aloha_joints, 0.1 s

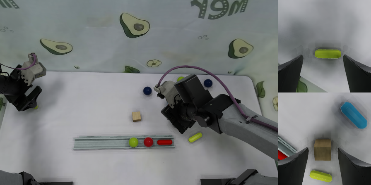R joints 33 85 44 -27 -5 -13, 232 -151 32, 27 28 -92, 73 -69 0, 53. L joints 18 100 63 -42 20 66, 321 386 40, 27 -28 -92, -76 -65 -2, 73. Camera 42 2 729, 39 -2 -92, -2 -100 1
[0.315, 1.747, 1.099, -0.737, 0.353, 1.146, 0.84, 0.576, 1.483, 0.767, -0.464, -0.088, -0.221, 0.61]

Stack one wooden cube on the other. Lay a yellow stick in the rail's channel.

[0.322, 1.789, 1.052, -0.699, 0.356, 1.154, 0.84, 0.577, 1.521, 0.755, -0.445, -0.089, -0.229, 0.62]
